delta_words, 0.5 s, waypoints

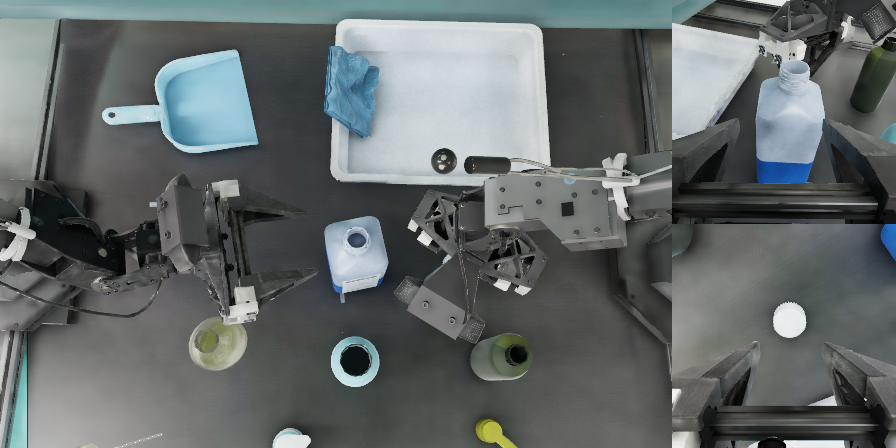R 151 736 158, 1 100 -1, -85 1 53, 47. L -44 652 154, 96 23 18, 20 -9 -98, 63. Camera 803, -1 97 26, 100 1 0

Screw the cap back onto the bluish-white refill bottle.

R down 1 near 2 open 1 L left 3 down 5 near 4 tipaway 7 cw 4 tipright 9 open 1
